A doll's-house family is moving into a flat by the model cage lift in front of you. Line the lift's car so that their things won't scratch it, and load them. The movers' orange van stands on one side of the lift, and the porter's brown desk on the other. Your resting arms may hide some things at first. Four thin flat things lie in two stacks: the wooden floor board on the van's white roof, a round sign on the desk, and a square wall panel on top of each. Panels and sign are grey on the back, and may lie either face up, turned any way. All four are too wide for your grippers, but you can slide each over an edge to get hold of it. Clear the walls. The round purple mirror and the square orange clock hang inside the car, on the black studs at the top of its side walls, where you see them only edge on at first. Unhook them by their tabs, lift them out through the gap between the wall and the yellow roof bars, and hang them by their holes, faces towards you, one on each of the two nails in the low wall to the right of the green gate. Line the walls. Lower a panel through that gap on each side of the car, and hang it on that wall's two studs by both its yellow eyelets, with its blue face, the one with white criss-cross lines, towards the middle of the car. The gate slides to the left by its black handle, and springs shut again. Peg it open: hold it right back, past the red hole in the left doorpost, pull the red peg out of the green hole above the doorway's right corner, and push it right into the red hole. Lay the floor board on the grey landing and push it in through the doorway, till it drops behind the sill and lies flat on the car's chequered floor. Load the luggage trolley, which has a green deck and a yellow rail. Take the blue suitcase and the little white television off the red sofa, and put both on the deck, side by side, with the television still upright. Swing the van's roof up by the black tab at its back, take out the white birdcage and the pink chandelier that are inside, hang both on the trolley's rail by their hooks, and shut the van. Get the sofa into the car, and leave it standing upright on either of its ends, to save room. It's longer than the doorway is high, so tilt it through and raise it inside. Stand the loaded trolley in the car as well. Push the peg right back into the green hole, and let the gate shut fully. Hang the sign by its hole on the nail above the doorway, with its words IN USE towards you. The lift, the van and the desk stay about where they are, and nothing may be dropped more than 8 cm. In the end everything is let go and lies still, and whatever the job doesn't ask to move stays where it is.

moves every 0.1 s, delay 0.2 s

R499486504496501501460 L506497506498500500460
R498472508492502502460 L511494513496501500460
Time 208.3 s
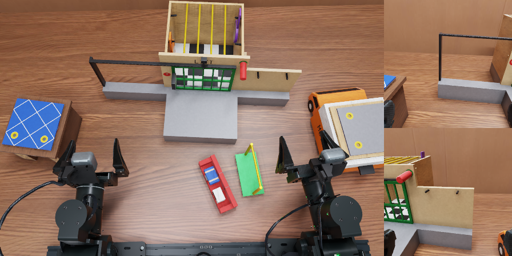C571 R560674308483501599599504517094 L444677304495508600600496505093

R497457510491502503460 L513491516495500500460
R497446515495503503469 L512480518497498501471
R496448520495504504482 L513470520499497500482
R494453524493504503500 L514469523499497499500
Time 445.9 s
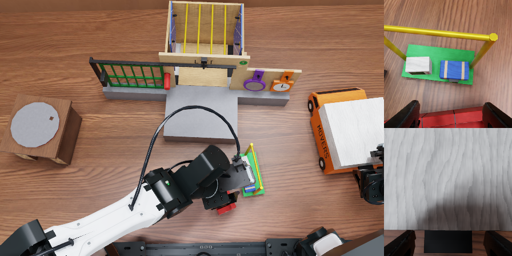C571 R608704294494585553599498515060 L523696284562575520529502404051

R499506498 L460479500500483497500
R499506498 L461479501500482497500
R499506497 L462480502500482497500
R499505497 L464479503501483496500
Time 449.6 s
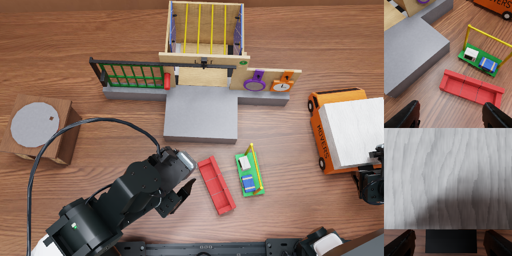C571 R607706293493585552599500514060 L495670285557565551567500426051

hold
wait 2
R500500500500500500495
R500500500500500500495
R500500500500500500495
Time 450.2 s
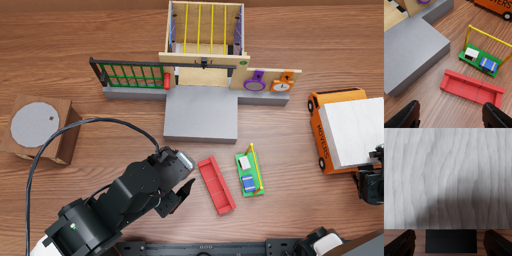C571 R607706293493585552599500514060 L495670285557564551567500426051

R500500500500500500495
R500500500500500500495
R500500500500500500495
R500500500500500500495
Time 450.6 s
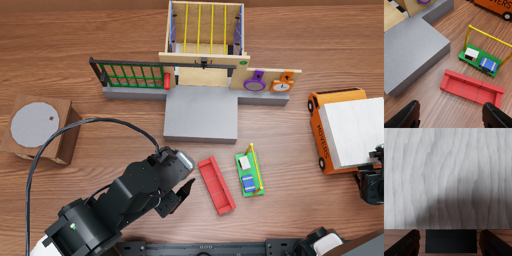C571 R607706293493585552599500514052 L495670285557564551567500426051

R500500500500500500495
R500500500500500500495
R500500500500500500495
R500500500500500500495
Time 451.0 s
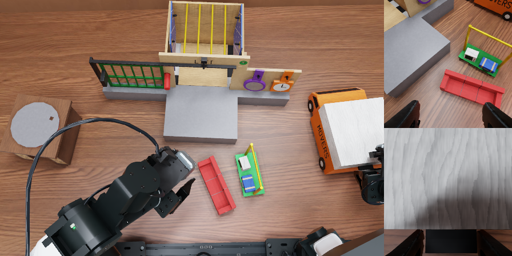C571 R607706293493585552599500514046 L495670285557564551567500426051

R500500500500500500495
R500500500500500500495
R500500500500500500495
R500500500500500500495
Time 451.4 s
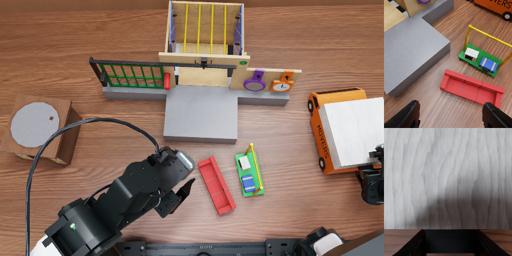C571 R607706293493585552599500514038 L495670285557564551567500426051

R500500500500500500495
R500500500500500500495
R500500500500500500495
R500488498500500500508
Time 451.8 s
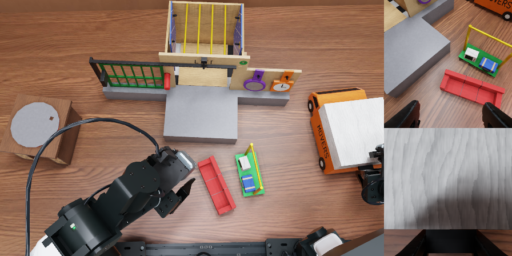C571 R607706293493585552599500514036 L495670285557564551567500426051

R500475496501500500500
R502464497
R503458500504500498500
R505454504506499497500
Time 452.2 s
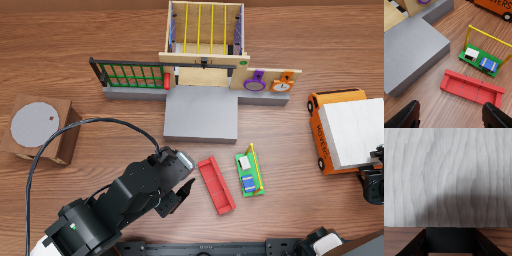C571 R607703292492586550599502513036 L495670285557564551567500426051

R505451507507498496500
R505451510508498495500
R505451513509498495500
R504451515509498495500
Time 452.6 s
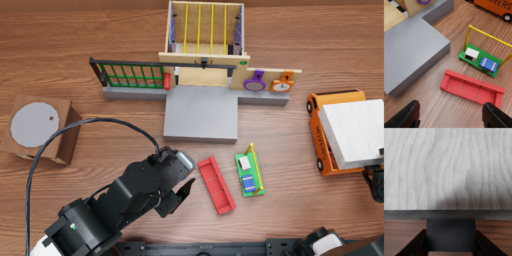C571 R606694291490587548599505512036 L495670285557564551567500426051

R504450517509498496500
R503448521510498496500
R502448524510498496500
R500452526509498497500
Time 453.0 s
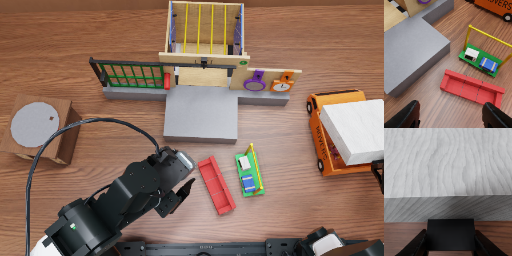C571 R606685292491587549599504511036 L495670285557564551567500426051

R499455526509499499500
R499459527508500500500
R498460528508500500500
R498459531508500501500
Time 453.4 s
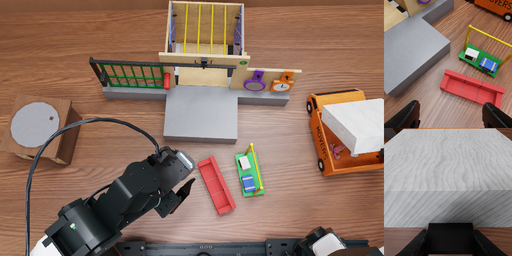C571 R606673298493585552599500514036 L495670285557564551567500426051

R498459532508501501500
R497462533507501501500
R497466532507501501500
R497469532506501501500
